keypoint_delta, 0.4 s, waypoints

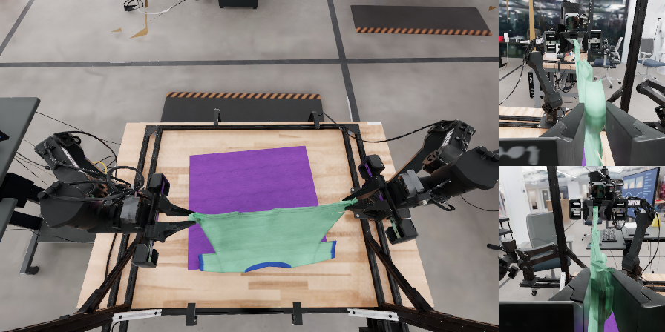R 203 467 131, -99 2 -16, -15 6 99, 12. L -123 468 101, 100 2 1, 1 -6 -100, 12. Camera 928, -1 91 42, 100 1 0

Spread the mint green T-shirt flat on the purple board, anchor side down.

R498513522497500516501500492 L499513523499502514499501491
